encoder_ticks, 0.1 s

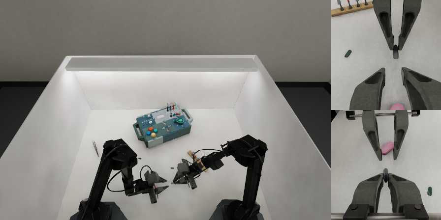R joints 22 20 52 -97 -43 25, 185 -48 59, -18 68 -71, 97 24 -2, 5. L joints -46 31 66 24 -65 4, 174 9 52, 26 -81 -53, -95 -31 1, 21. Camera -127 18 975, 67 -1 -74, -1 -100 1
2303,2279,2642,943,1557,2338,5,1525,2405,2795,2324,1313,2089,21

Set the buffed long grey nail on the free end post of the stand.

2303,2279,2642,943,1557,2338,0,1520,2404,2770,2352,1331,2083,20
